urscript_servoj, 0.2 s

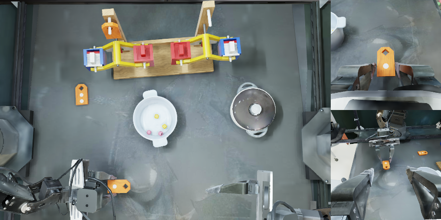R joints 37 -24 46 -92 38 105, -119 -89 274, 4 96 -29, 100 -4 1, 53. L joints -34 -4 58 -84 -25 57, -112 140 59, 2 -71 -70, -100 -1 -2, 33. Camera -2 -9 857, 12 1 -99, 1 -100 -1
servoj([0.6404, -0.4139, 0.7995, -1.6088, 0.6671, 1.8390]) # right
rq_move(25) # right
servoj([-0.5971, -0.0676, 1.0115, -1.4642, -0.4436, 1.0030]) # left
rq_move(112) # left

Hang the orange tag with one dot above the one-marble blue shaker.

servoj([0.6705, -0.4246, 0.9111, -1.8732, 0.7097, 2.1044]) # right
rq_move(22) # right
servoj([-0.5961, -0.0701, 0.9745, -1.2897, -0.5338, 0.8733]) # left
rq_move(255) # left
